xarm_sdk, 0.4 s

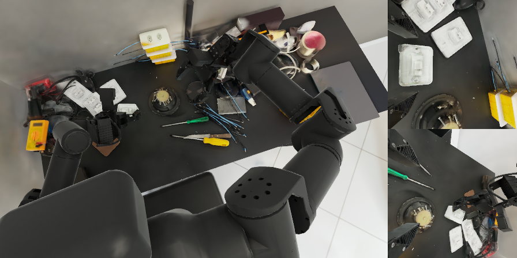R 426 -202 182, -12 70 -70, 98 17 1, 105. L 475 42 48, 52 -17 -84, -31 -95 0, 102. Camera 105 -143 887, 24 -8 -97, -31 -95 0
right.set_servo_cartesian([426.1, -201.6, 182.0, 179.6, -45.2, 100.3])
right.set_gripper_position(827)
left.set_servo_cartesian([475.2, 42.2, 48.4, -179.9, -33.3, -18.4])
left.set_gripper_position(804)

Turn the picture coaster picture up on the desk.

right.set_servo_cartesian([426.4, -201.6, 182.0, 179.6, -45.2, 100.2])
right.set_gripper_position(822)
left.set_servo_cartesian([449.4, 80.4, 81.8, -177.1, -24.1, -30.5])
